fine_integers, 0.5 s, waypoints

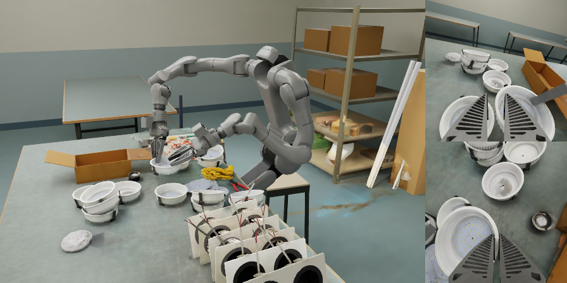R 567 -40 120, 18 35 -92, 48 -85 -22, 8. L 522 97 163, 87 -15 -47, -5 -97 22, 35. Camera 894 1617 823, -33 -88 -34, -94 35 0
56682,-3981,12001,-27357,-6657,-3835,834,52181,9748,16309,25246,1039,14771,3468

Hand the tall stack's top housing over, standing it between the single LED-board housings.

54188,-7274,7696,-28569,-535,-4479,0,41030,21888,18970,24296,2868,16309,3578
